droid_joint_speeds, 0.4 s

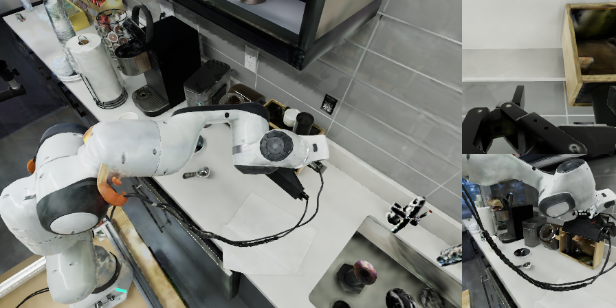R joints -15 9 -3 -109 35 154 -49, 710 -207 250, 64 5 -77, -7 100 0, 88. Camera 201 -421 956, 37 45 -81, 77 -64 0

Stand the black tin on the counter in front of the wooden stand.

[0.16, -0.04, 0.01, 0.00, -0.26, 0.06, 0.37, 0.00]
